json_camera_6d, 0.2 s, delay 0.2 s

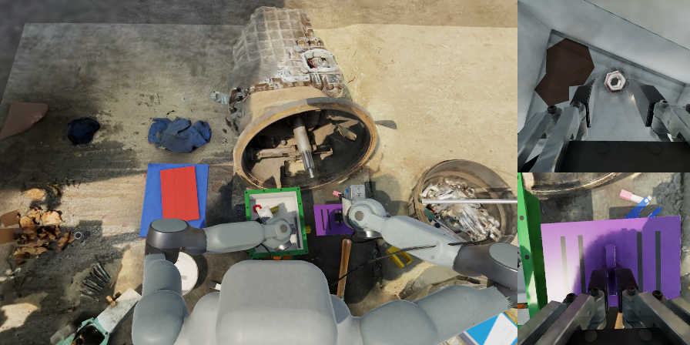R 282 153 1406, -4 13 99, 100 -4 5, 8. L 48 231 1574, -2 15 99, 89 -44 9, 39. Camera 1583, -1 -38 -93
{"right": {"position": [0.282, 0.153, 1.406], "rotation": [-0.047, -0.991, 0.124, 0.998, -0.041, 0.047], "gripper": 0.008}, "left": {"position": [0.048, 0.231, 1.574], "rotation": [-0.451, -0.885, 0.120, 0.892, -0.443, 0.085], "gripper": 0.039}}

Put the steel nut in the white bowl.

{"right": {"position": [0.282, 0.153, 1.406], "rotation": [-0.047, -0.991, 0.123, 0.998, -0.042, 0.048], "gripper": 0.000}, "left": {"position": [0.049, 0.230, 1.575], "rotation": [-0.451, -0.884, 0.121, 0.892, -0.444, 0.084], "gripper": 0.035}}
